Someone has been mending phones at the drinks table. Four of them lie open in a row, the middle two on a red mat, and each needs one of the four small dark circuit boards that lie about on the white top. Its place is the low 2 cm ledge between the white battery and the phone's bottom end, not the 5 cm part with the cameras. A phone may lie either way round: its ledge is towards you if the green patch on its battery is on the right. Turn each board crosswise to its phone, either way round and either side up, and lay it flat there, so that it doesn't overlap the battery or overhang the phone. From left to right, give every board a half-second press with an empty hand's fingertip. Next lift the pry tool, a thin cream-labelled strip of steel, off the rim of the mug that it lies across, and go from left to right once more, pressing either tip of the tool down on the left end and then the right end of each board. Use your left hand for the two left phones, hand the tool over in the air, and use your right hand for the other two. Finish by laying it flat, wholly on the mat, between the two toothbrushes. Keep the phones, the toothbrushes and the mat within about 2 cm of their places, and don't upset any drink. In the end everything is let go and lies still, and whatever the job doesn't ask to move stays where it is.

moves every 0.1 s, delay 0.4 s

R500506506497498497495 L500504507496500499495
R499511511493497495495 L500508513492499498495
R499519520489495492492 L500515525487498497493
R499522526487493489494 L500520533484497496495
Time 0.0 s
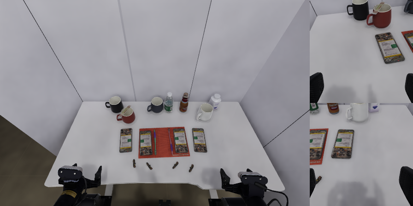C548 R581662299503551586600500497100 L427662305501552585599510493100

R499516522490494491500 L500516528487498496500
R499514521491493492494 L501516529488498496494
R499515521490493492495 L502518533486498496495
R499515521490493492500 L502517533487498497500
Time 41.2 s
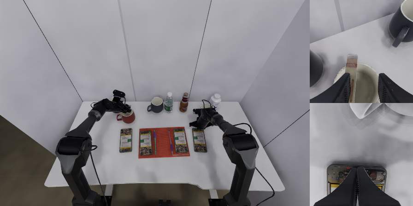C548 R568709378501599517600500498000 L454679402536573558587496452033

R499483509506500501500 L495504501
R499480511507500501500 L495504502
R498478512507500501500 L496504501
R498475511507500501500 L497503500
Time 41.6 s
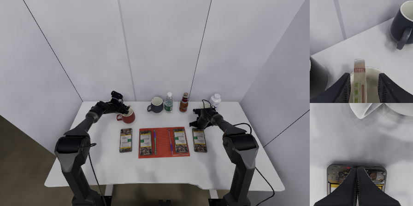C548 R568709378501599517600500498000 L452681404540567562584499446033

R498473511507500501500 L498502500
R498471511507500501500
R499469511507500501500
R499469511507500501500
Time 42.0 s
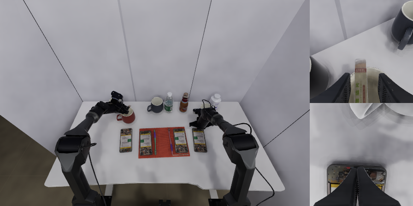C548 R568709378501599517600500498000 L452681404540567563585499447033

R499470510507500501500
R498473510507500501500
R498476510507500501500
R498478510507500501500
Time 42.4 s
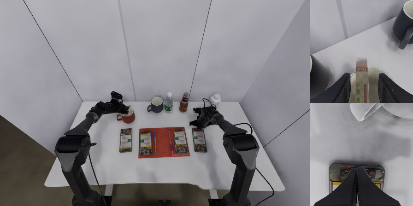C548 R568707378501599517600500498000 L452682404539567563585499447033

R498478510507500501500
R498478510507500501500
R499482509506500501500
R500489506504500501500
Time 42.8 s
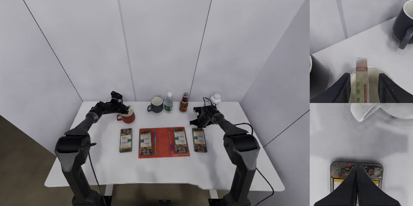C548 R568705378501599516600499498000 L452682404539567563585499447033

R500496503
hold
hold
hold
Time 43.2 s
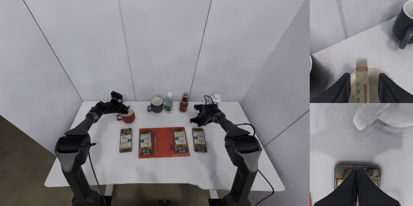C548 R568701380500598521600500498000 L452682404539567563585499447033

L500505499500499500500
L499510499
L500520499
L500526500
L500522501
L500516501
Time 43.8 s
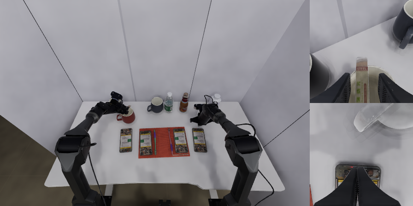C548 R568700380500598522600500498000 L451683404539567563585499448033

L501506501
L500504501
L500503500
L499503500
